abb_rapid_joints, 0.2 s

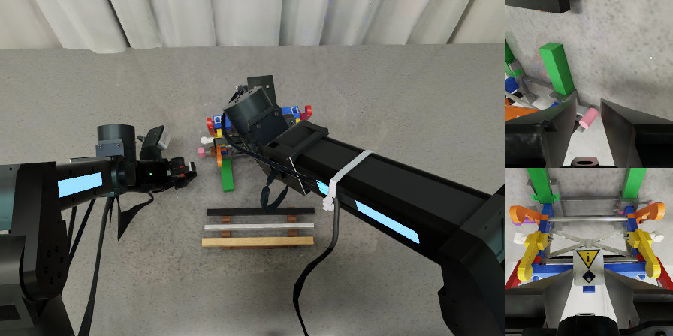R joints 34 123 83 -15 19 25, 467 -8 166, 63 4 -78, -4 100 1, 37. L joints -1 133 69 -6 36 -5, 429 147 51, 26 -57 -78, 12 82 -56, 23. Camera 148 36 761, 37 -4 -93, -9 -100 0
T_ROB_R: MoveAbsJ [33.8,122.5,82.6,-15.4,19.3,25.4], vmax, fine, tool0;
T_ROB_R: g_MoveTo 36.8;
T_ROB_L: MoveAbsJ [-0.5,133.1,69.0,-6.4,35.6,-4.9], vmax, fine, tool0;
T_ROB_L: g_MoveTo 22.7;

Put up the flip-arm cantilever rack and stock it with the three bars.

T_ROB_R: MoveAbsJ [33.7,122.5,82.7,-15.4,19.2,25.3], vmax, fine, tool0;
T_ROB_R: g_MoveTo 0.0;
T_ROB_L: g_MoveTo 23.5;
